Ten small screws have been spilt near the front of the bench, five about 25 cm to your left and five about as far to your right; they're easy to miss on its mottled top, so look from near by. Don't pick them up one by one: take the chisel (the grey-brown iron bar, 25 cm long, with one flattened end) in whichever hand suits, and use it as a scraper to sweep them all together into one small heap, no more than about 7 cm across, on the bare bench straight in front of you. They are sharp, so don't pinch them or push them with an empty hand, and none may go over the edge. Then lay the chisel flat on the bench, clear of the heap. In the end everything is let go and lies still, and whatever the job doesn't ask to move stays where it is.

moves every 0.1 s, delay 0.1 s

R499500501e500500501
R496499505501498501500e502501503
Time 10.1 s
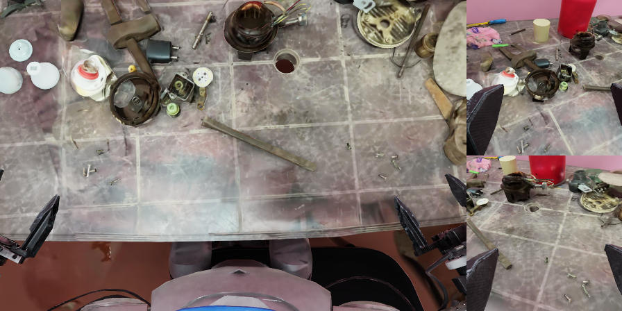C583 R572631254463530588593505537082e555637190 L432612254539527588592497460082e430630195

R491499511502496502500e504501506
R485498517502493503500e506501510
R479497523503490503500e508501514
R473495527504487504500e510502517
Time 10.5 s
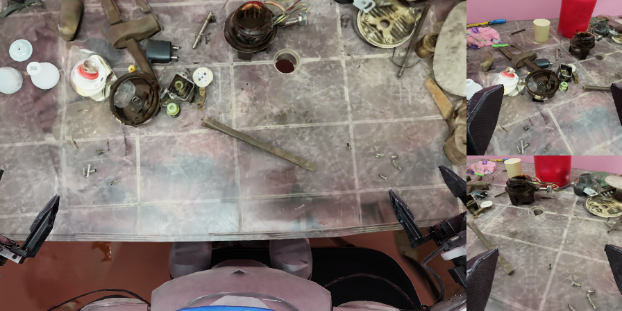C583 R570631257460528587591506540082e556637191 L432612254539527588592497460082e430630195

R467496529503485505500e510501520
R461495530503484505500e511501522
R455495530502483505500e511500525
R449496528501481504500e511498526
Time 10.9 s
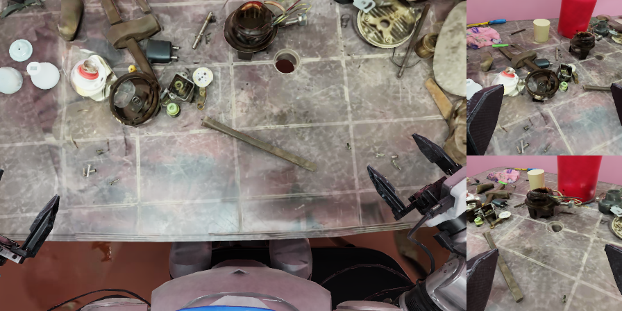C583 R560629267446523581584507554082e560638198 L432612254539527588592497460082e430630195

R445497525500480503500e511497529
R442500521498480502500e510495530
R441502516497481500500e509494531
R440506511495481497500e509491531
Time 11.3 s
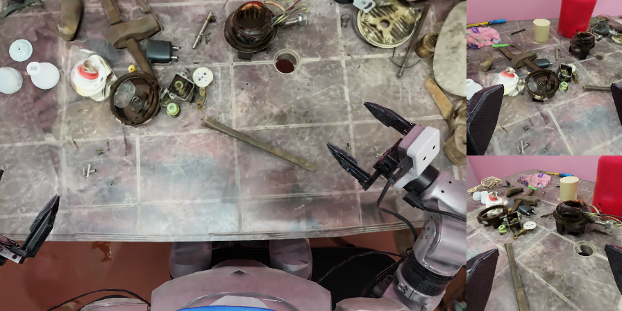C583 R541628279427521566568508573082e564636209 L432612254539527588592497460082e430630195

R442510506494481495500e509489531
R445515501493483493500e508487530
R450520497492484491500e507486528
R456524493492486489500e506485527
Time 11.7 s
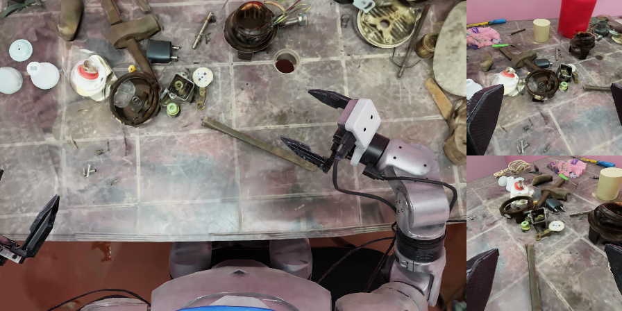C583 R522631282417530548552509585082e568633220 L432612254539527588592497460082e430630195

R464528491492488486500e505484526
R473532489493490485500e504483523
R481533489493492483500e504482521
R489534490494495483500e504482519
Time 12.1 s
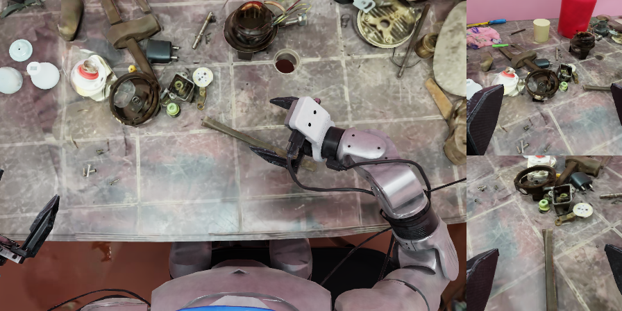C583 R510641280419549533541508591082e570627229 L432612254539527588592497460082e430630195

R496533491495496483500e503482517
R504533492495498482500e503483514
R508528494497499483500e502483513
R512525496497500484500e502484511
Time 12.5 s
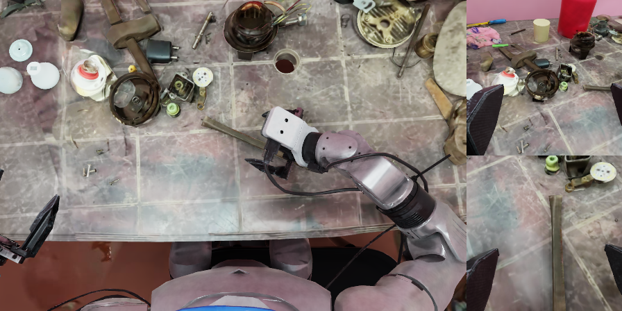C583 R509653277430567525539506592082e572621234 L432612254539527588592497460082e430630195

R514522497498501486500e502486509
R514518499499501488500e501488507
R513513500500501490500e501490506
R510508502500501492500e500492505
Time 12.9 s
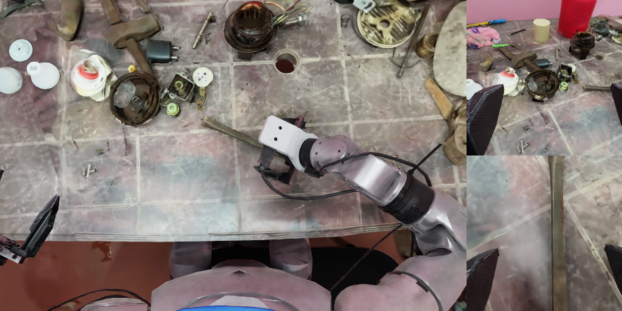C583 R514662275443579522539502592082e572617237 L432612254539527588592497460082e430630195

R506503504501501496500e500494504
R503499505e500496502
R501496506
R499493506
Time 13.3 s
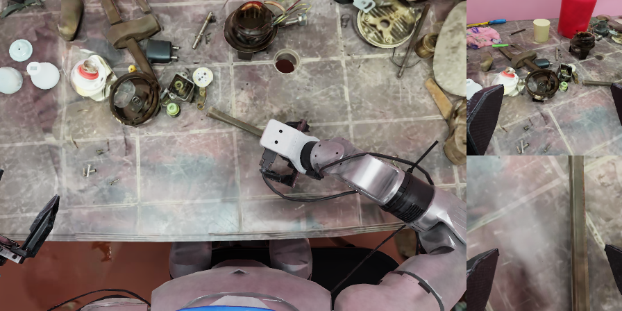C583 R516664274448583521540501592082e573615237 L432612254539527588592497460082e430630195

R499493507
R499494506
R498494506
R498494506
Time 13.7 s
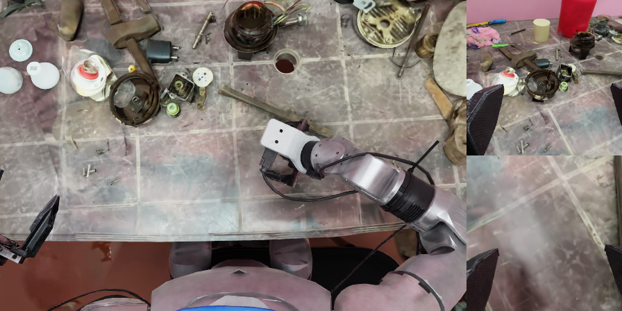C583 R517664274448583521540501592082e573615237 L432612254539527588592497460082e430630195

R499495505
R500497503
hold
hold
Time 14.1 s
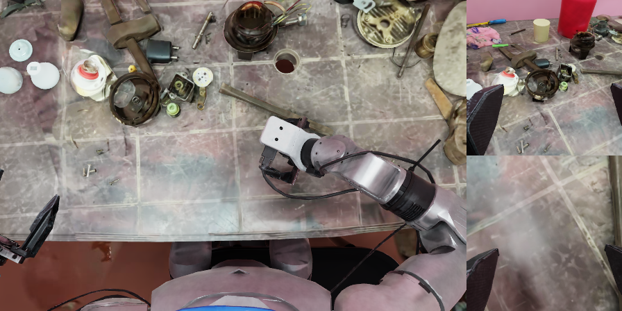C583 R516663275448582523540500592082e573614238 L432612254539527588592497460082e430630195

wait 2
R504502510499500498500
R508504520499500496500
R513507532498499494500
R518511538497499492500
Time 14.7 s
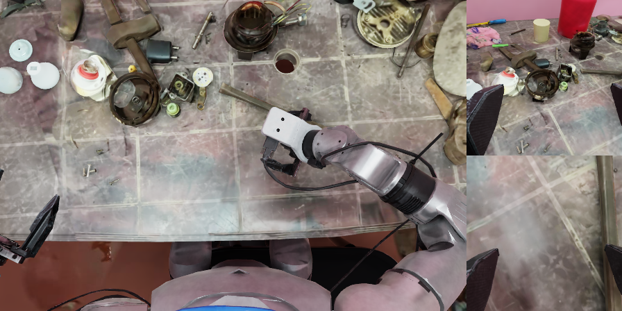C583 R517662279448583523540500591082e572614240 L432612254539527588592497460082e430630195

R518513539497499492500
R517516536497499492500
R509520525498500494500
R503522517499500496500
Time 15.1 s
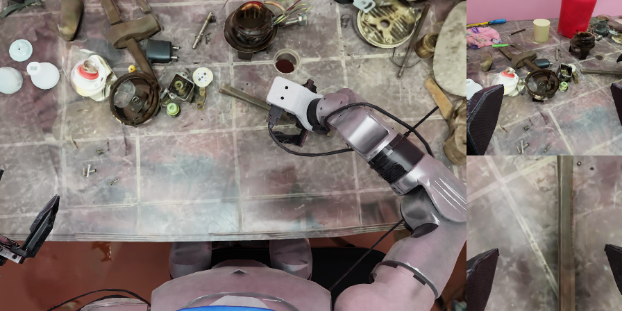C583 R522666292454587519539501592082e565613247 L432612254539527588592497460082e430630195

R498521509500500497466
R496519507501499498466
R496514504501499498478
R497511504
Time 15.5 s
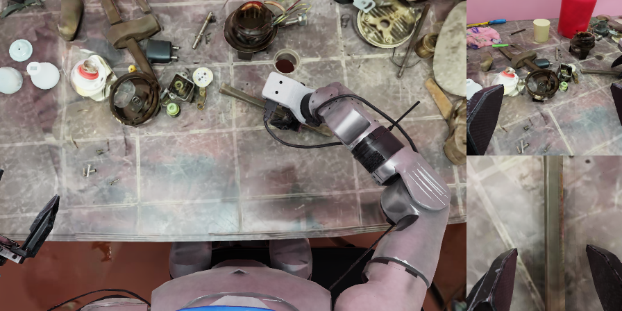C583 R520673296455588518539501592051e560616250 L432612254539527588592497460082e430630195

R500507501
R500505500
R501502500501499499460
R502502500500499498460
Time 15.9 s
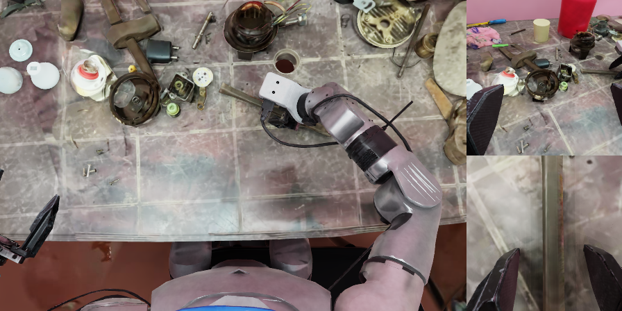C583 R520674296456588518539501592042e558617250 L432612254539527588592497460082e430630195

R501502500500499498465
R502502499500499498480
R502502499500499498480
R501502499500500499480
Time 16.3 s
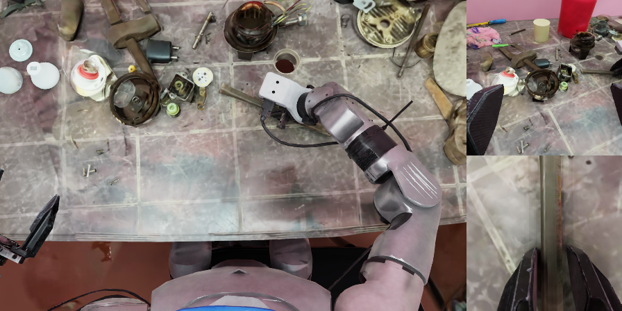C583 R520674297456588518539500592021e558617250 L432612254539527588592497460082e430630195

R501501499
hold
hold
hold
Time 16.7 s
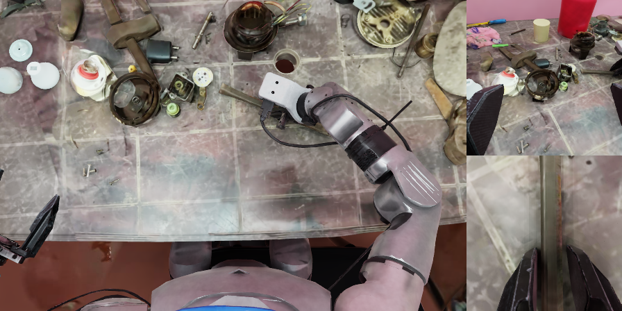C583 R520674297456588519539500592021e559617250 L432612254539527588592497460082e430630195

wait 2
R502493499
R502485499
R513479497500506501490
R519474498502511503490
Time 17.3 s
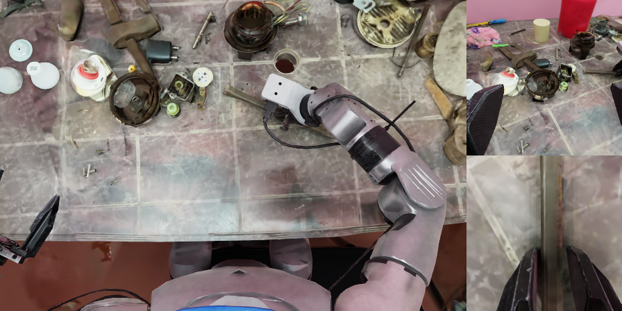C583 R523674295460590517541501591021e561616249 L432612254539527588592497460082e430630195

R536475497504521504490
R548479495504527504490
R560482494504533504490
R560481497506534505490
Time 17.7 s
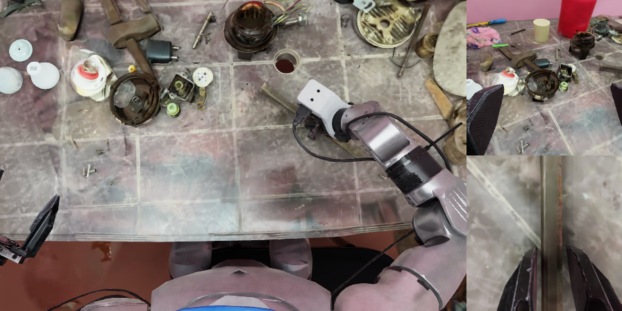C583 R541671289468591525564501577021e571613240 L432612254539527588592497460082e430630195

R561480499508535505490
R563480501509535504490
R564480503509536504490
R567480504509536503490
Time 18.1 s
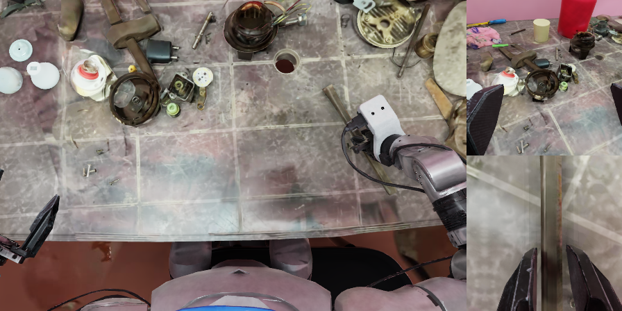C583 R565671280482592536590500543021e580609226 L432612254539527588592497460082e430630195

R565484506509533502490
R562489507509529501490
R546495510509519501490
R534499511508511500490
